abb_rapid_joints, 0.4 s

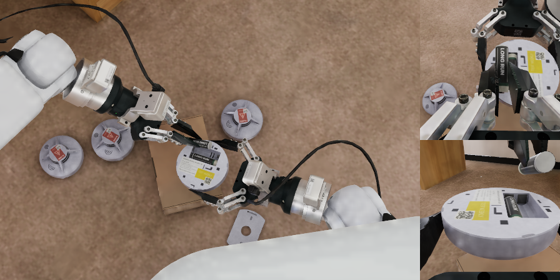R joints -72 69 10 84 7 20 -40, 358 18 217, 50 85 -17, 86 -50 0, 97. L joints -5 -54 68 -66 -44 -22 67, 391 17 263, -40 -72 -57, -88 47 1, 13. Camera 102 37 1192, 30 -5 -95, -16 -99 0
T_ROB_R: MoveAbsJ [-71.9,69.4,10.4,84.4,7.4,19.9,-40.0], vmax, fine, tool0;
T_ROB_R: g_MoveTo 96.8;
T_ROB_L: MoveAbsJ [-5.2,-53.6,68.5,-65.7,-44.3,-21.5,67.2], vmax, fine, tool0;
T_ROB_L: g_MoveTo 13.4;

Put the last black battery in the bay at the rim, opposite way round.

T_ROB_R: MoveAbsJ [-70.9,70.3,9.9,83.5,6.8,19.7,-39.6], vmax, fine, tool0;
T_ROB_R: g_MoveTo 56.3;
T_ROB_L: MoveAbsJ [-3.8,-55.7,68.4,-62.4,-44.8,-24.8,68.9], vmax, fine, tool0;
T_ROB_L: g_MoveTo 0.0;
